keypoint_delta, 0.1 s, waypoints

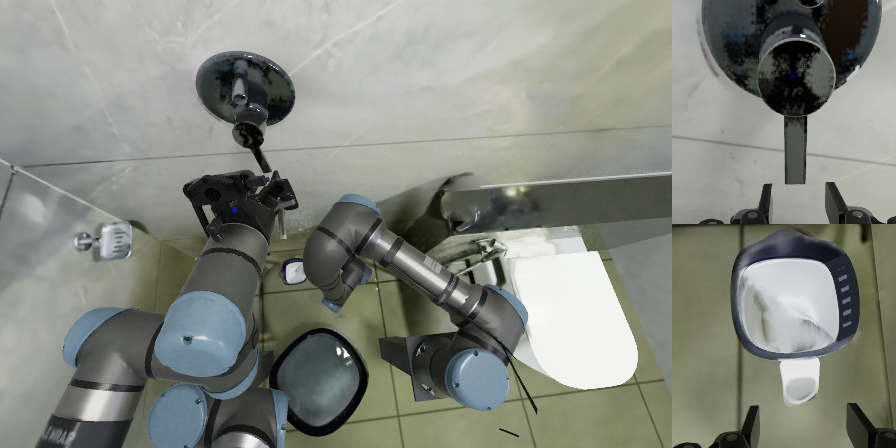R -31 1310 249, -31 95 -3, -9 0 100, 62. L -107 455 243, 3 53 85, 97 -21 10, 40. Camera 1489, 4 94 33, 100 -5 0

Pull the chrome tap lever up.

R500499500501501495500501504 L503502465496501499504499500
